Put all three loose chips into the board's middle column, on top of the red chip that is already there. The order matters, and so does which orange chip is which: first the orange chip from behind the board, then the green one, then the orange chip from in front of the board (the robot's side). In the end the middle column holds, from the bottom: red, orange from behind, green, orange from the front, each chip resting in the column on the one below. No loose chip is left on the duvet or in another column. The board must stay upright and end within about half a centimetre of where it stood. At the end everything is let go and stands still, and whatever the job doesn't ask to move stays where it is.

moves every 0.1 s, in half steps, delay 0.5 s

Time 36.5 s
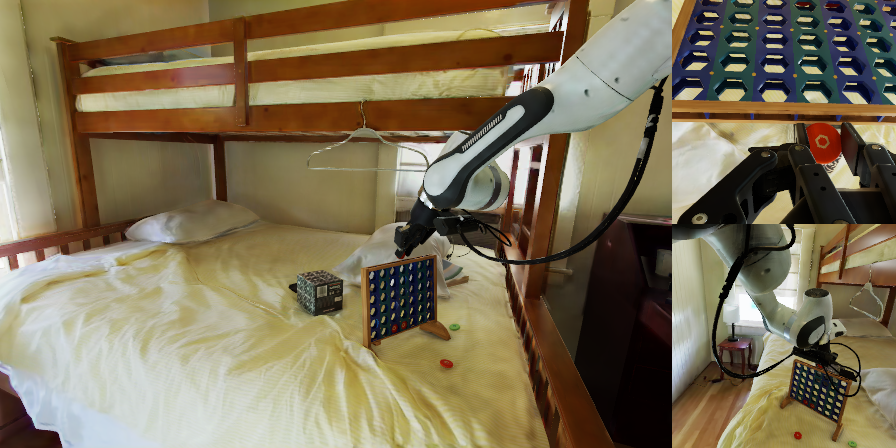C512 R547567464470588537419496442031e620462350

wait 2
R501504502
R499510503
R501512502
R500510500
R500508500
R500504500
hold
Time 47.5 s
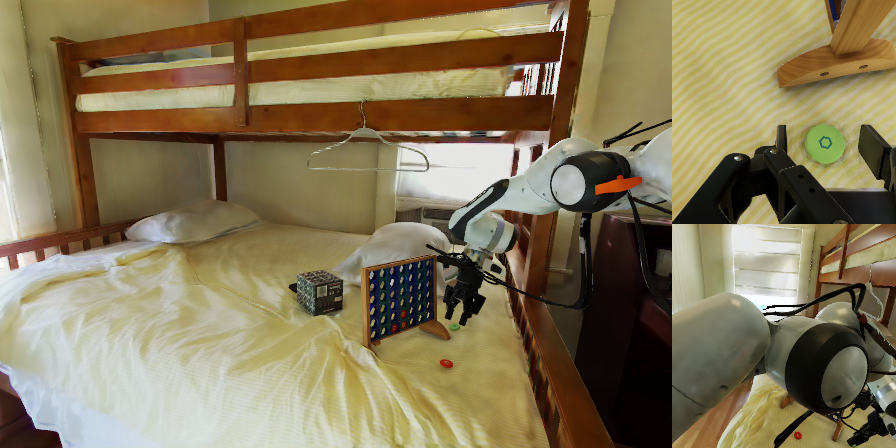C512 R593625478463588469463517591057e624508393

R497510510506498504500
R497510510506498504500
R497508508506498504500
R495506504
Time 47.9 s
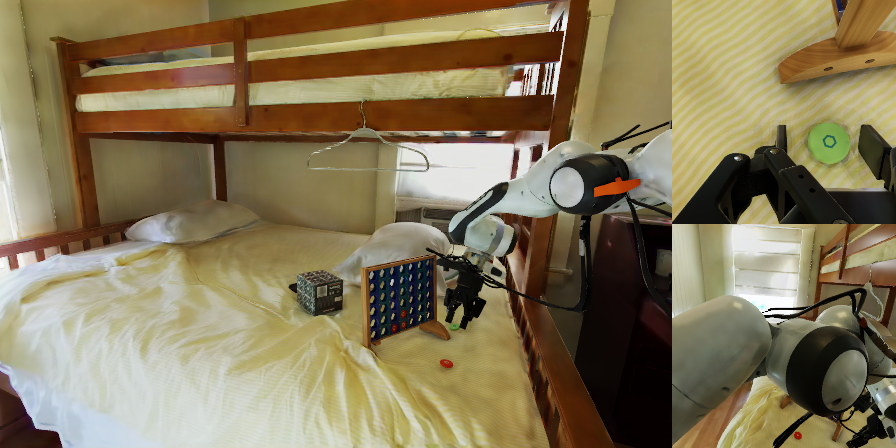C512 R594627477463588469463517591057e624509393

R494502502
R494500502
R496498501
hold
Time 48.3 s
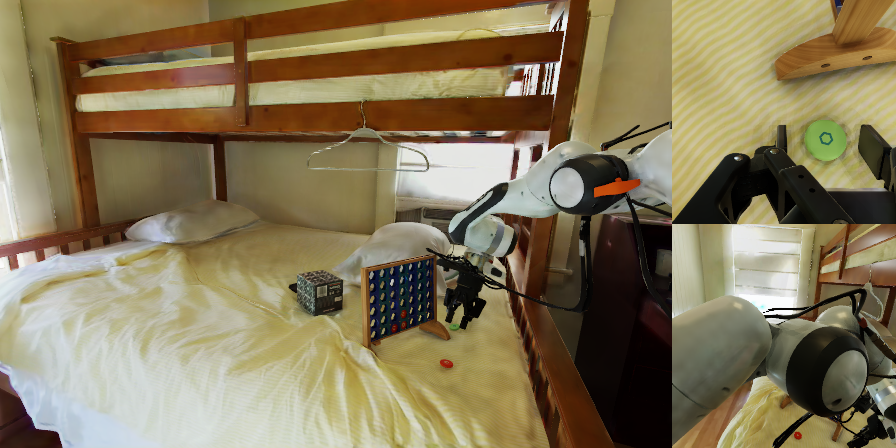C512 R594628478464588470462515591057e624510393

hold
hold
hold
hold
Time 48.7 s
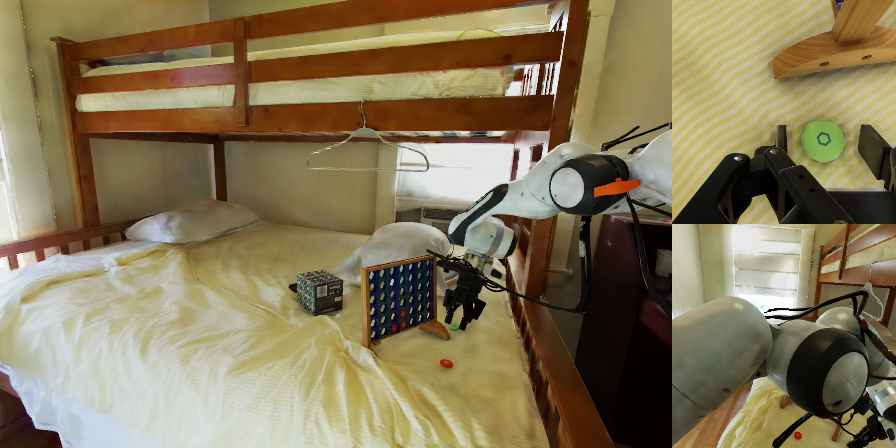C512 R594629479463588471461514591057e624510393

R499500498499500498460
R500500500499500498460
R500500500499500498460
R500500500499500498460
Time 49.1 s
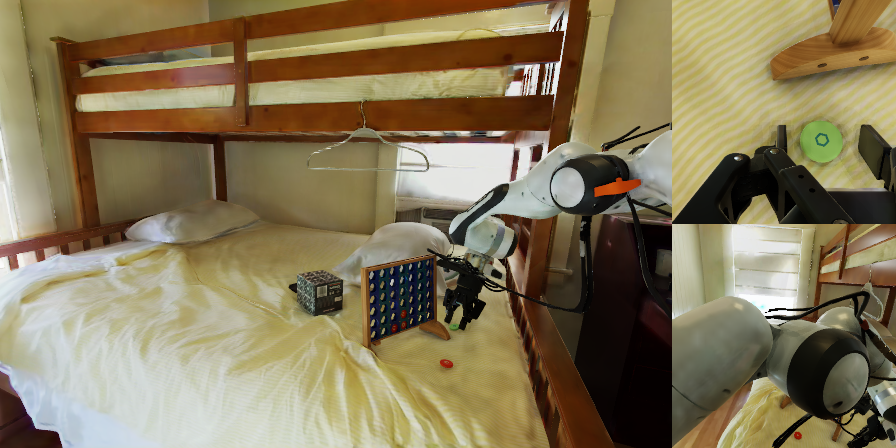C512 R593628479462588471461513591057e625510394

R500500500499500498464
R500500500499500498470
R500500500499500498470
R500500500499500498470
